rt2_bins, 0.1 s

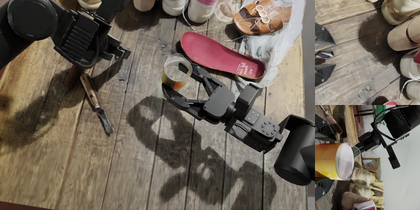R 445 -24 114, 48 86 -16, 87 -48 0, 65. L 537 133 32, 45 -21 -87, -42 -91 0, 39. Camera 153 28 710, 33 -4 -94, 15 -98 9

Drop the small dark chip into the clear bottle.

0 128 128 128 128 128 128 113 128 128 126 128 128 128 160
